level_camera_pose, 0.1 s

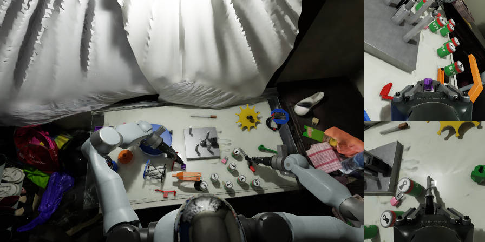R 374 1197 378, -49 80 35, 87 46 15, 17. L 0 1193 354, 72 54 -44, 11 -71 -70, 19. Camera 1230, 0 89 46, 100 0 0
R594799344451580535587546515017 L500798339572554456511429430019

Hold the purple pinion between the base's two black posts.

R593799345451580535587546515000 L500798339572554456511429430000
